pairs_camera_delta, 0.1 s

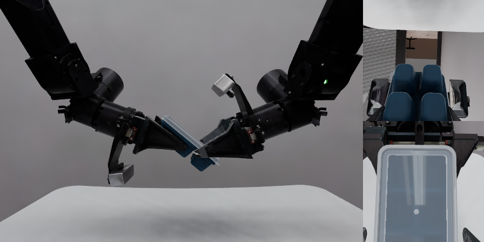R 35 47 398, -93 36 4, 3 -2 100, 87. L -4 39 401, 93 36 -2, 3 -2 100, 55. Camera 204, -1 -100 -4

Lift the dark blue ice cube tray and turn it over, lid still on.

R: position x=+7 y=-2 z=+0 rotation rx=-0.1 ry=+0.3 rz=-0.4 grip=+1 | L: position x=+0 y=+0 z=+0 grip=-19
